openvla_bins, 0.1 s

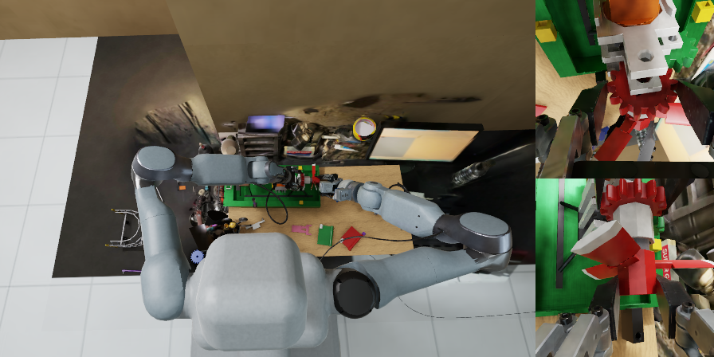R 213 7 1239, -49 -19 85, 1 -98 -22, 28. L 146 7 1234, 59 12 80, 0 -99 14, 54. Camera 1460, -1 -29 -96

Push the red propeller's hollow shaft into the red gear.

128 128 128 128 128 128 34 128 128 128 128 128 128 127
